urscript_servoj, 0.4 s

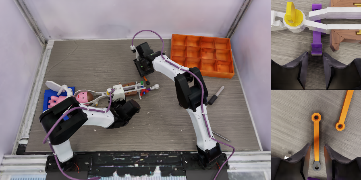R joints 29 134 107 -33 2 1, 471 -45 25, 45 22 -87, 46 -89 1, 27. L joints -56 103 43 4 -55 -50, 293 93 23, 85 20 -48, 22 -98 -1, 28. Camera -162 -9 962, 49 1 -87, -1 -100 -2
servoj([0.5084, 2.3357, 1.8592, -0.5785, 0.0359, 0.0204]) # right
rq_move(179) # right
servoj([-0.9769, 1.7942, 0.7440, 0.0649, -0.9618, -0.8733]) # left
rq_move(174) # left

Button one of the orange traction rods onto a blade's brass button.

servoj([0.5092, 2.3507, 1.8612, -0.5634, 0.0363, 0.0204]) # right
rq_move(177) # right
servoj([-0.9545, 1.7993, 0.7520, 0.0846, -0.9179, -0.8436]) # left
rq_move(175) # left
